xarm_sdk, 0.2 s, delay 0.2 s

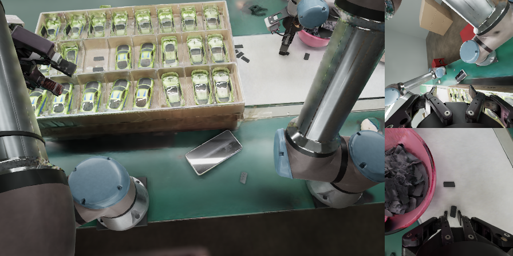R 513 -288 19, 0 0 -100, -88 48 0, 31. L 143 320 378, -23 -75 -62, 18 59 -79, 87. Camera -196 112 788, 47 -3 -88, -9 -100 -1
right.set_servo_cartesian([513.3, -288.3, 19.3, 180.0, 0.0, -118.8])
right.set_gripper_position(298)
left.set_servo_cartesian([143.4, 320.4, 377.9, -128.0, 0.0, 163.2])
left.set_gripper_position(845)

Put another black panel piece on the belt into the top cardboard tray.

right.set_servo_cartesian([512.2, -288.3, 17.5, 179.8, 0.0, -118.7])
right.set_gripper_position(135)
left.set_servo_cartesian([143.4, 320.5, 377.8, -128.0, 0.0, 163.2])
